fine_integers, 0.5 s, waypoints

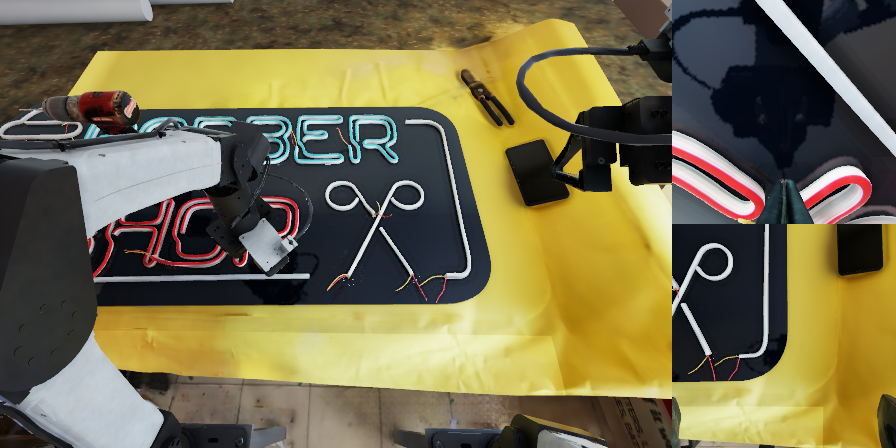R 267 -271 315, 46 1 -89, 2 -100 0, 98. L 321 160 31, 0 1 -100, -74 67 1, 1. Camera 47 -2 566, 52 2 -86, 2 -100 -1
26716,-27066,31460,-30514,-279,-7419,9820,32124,16014,3079,12798,-28689,-129,85

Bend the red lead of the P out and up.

26718,-27065,31464,-30513,-280,-7422,9820,32673,16263,4235,15242,-25294,1523,0
